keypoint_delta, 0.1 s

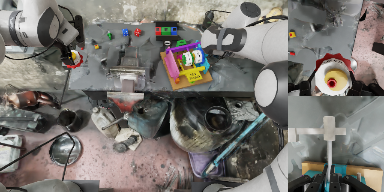R 339 837 590, -3 98 20, 26 20 -94, 8. L -305 736 492, 0 100 1, 16 0 -99, 63. Camera 922, 1 92 39, 100 -1 0

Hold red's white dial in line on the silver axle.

R500500500502502492498499507 L487534502491500541505499461
